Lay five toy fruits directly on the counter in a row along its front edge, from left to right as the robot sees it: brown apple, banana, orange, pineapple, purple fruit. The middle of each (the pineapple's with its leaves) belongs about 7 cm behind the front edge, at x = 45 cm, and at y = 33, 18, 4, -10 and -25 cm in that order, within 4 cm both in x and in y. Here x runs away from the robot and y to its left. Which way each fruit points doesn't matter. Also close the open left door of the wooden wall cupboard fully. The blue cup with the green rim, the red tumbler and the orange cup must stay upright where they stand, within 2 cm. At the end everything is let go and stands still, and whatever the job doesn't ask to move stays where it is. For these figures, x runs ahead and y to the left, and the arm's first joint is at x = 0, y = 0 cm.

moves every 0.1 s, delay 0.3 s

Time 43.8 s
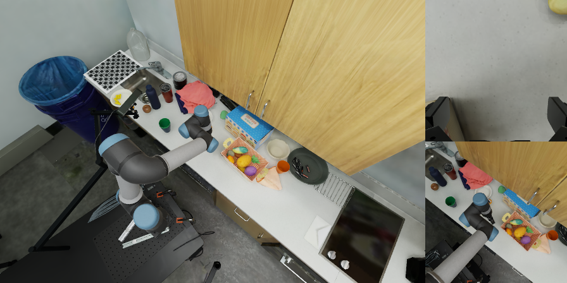C563 R498788393515598485452520585084

R604458448499490492500
R595460448499490492500
R575468456499493493500
R550478468499495495500
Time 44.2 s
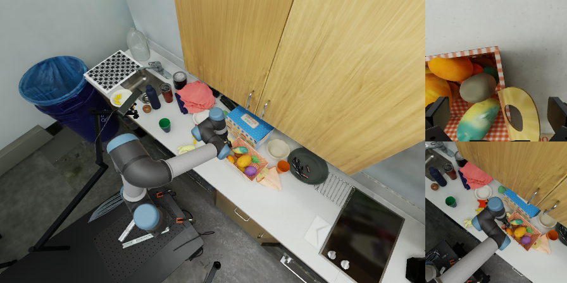C563 R522779384521597489446521581084

R530487480499497497500
R516493488
R509497494
R505498496
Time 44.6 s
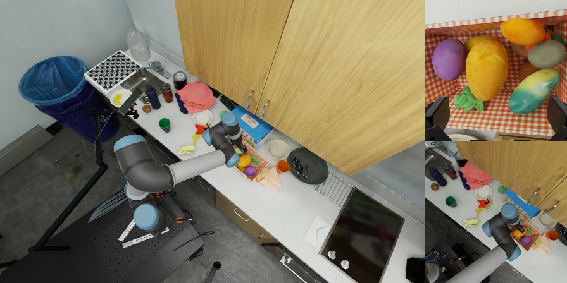C563 R541771373527596489441525577084

R504499497
R502500498
R502500499
hold
